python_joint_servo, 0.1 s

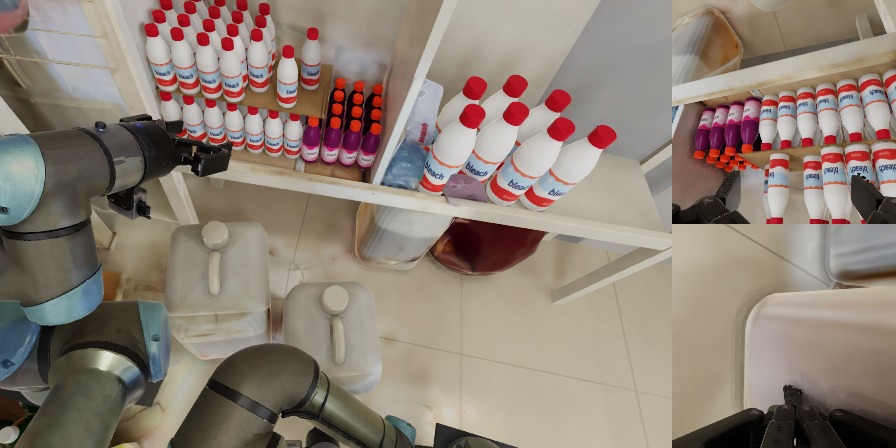R joints 169 1 137 -244 -123 -215, 66 -103 138, 58 12 -80, 75 30 59, 0. L joints -72 -35 -152 -32 65 17, 354 235 712, 80 -18 -57, 19 98 -3, 88. Camera -6 -8 1201, 49 0 -87, 25 -96 14
right.servo_j([2.954, 0.009, 2.400, -4.255, -2.153, -3.747])
right.gripper.move(0.000)
left.servo_j([-1.262, -0.609, -2.660, -0.556, 1.137, 0.292])
left.gripper.move(0.088)

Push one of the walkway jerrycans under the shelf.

right.servo_j([2.958, -0.011, 2.409, -4.212, -2.147, -3.731])
